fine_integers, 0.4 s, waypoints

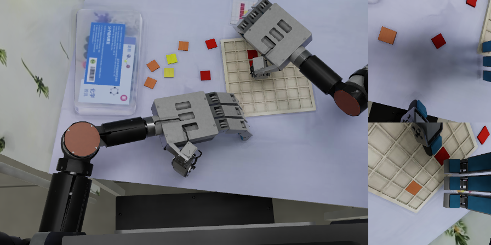R 529 -171 20, 16 -25 -95, -98 -11 -13, 17, tips -100 -69 134, -90 -97 126, -65 -113 122, -39 -128 118. L 270 -2 34, -13 15 -98, 70 -69 -20, 141, tips -105 37 147, -155 201 129, -125 219 128, -94 233 127. Camera 85 36 907, 28 -1 -96, -4 -100 0
52860,-17115,1983,22406,-20345,4466,1682,-10011,-6870,13368,-8960,-9677,12582,-6453,-11311,12236,-3876,-12824,11827,26986,-240,3424,-27208,-11411,847,14140,-10485,3682,14687,-15473,20147,12934,-12497,21852,12809,-9383,23328,12742

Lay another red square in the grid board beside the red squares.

51843,-15728,4661,22391,-20330,4499,2041,-9929,-6868,13374,-8917,-9610,12528,-6420,-11255,12190,-3840,-12759,11772,27006,-254,3452,-27216,-11419,852,14187,-10485,3768,14667,-15420,20067,12985,-12461,21795,12845,-9364,23295,12760
